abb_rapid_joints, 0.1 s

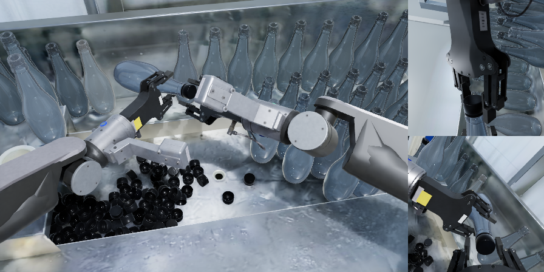R joints 85 51 -85 -101 50 17 3, 589 -28 295, 73 64 -24, 64 -50 59, 39. L joints -96 39 112 -87 -16 0 16, 636 10 282, 74 -67 -2, -13 -11 -99, 36. Camera 107 26 746, 63 -11 -77, -16 -99 0
T_ROB_R: MoveAbsJ [85.3,51.5,-85.0,-101.3,49.9,17.3,2.5], vmax, fine, tool0;
T_ROB_R: g_MoveTo 38.8;
T_ROB_L: MoveAbsJ [-95.8,39.0,112.3,-86.7,-15.8,0.0,16.5], vmax, fine, tool0;
T_ROB_L: g_MoveTo 36.2;

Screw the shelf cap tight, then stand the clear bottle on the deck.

T_ROB_R: MoveAbsJ [85.3,51.5,-85.0,-101.3,50.0,17.3,2.6], vmax, fine, tool0;
T_ROB_R: g_MoveTo 31.8;
T_ROB_L: g_MoveTo 0.0;
